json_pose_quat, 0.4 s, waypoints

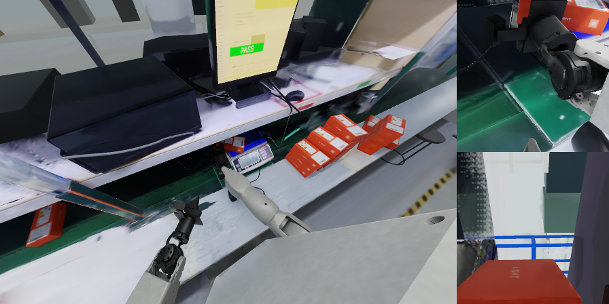R 680 -173 146, 96 -27 2, -2 1 100, 80. L 391 61 219, 72 -65 -27, -62 -76 17, 0. Base. Head -29 54. Camera 181 23 791, 52 -29 -81, -49 -87 0
{"right": {"position": [0.680, -0.173, 0.146], "rotation": [0.570, 0.556, 0.424, 0.431], "gripper": 0.080}, "left": {"position": [0.391, 0.061, 0.219], "rotation": [0.268, 0.765, -0.217, 0.544], "gripper": 0.000}, "base": [0.000, 0.000, 0.000], "head": [-0.503, 0.945]}

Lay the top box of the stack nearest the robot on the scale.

{"right": {"position": [0.678, -0.173, 0.150], "rotation": [0.570, 0.556, 0.423, 0.432], "gripper": 0.090}, "left": {"position": [0.391, 0.060, 0.219], "rotation": [0.267, 0.766, -0.217, 0.543]}}
